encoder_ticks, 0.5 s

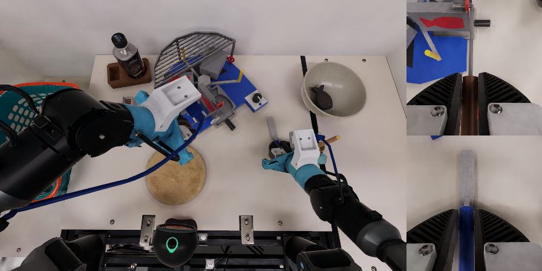R joints 4 78 -16 -4 -8 3, 290 -257 21, 65 6 -76, 11 -99 1, 16. L joints -39 89 -75 -10 53 20, 293 17 174, 30 -40 -87, -81 -59 0, 15. Camera 145 -25 588, 30 0 -95, 1 -100 0
2092,2932,1867,2007,1960,2079,16,1600,3056,1198,1936,2648,2275,15

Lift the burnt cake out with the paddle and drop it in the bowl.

2087,2947,1871,1970,1928,2115,32,1600,3056,1198,1936,2648,2275,0
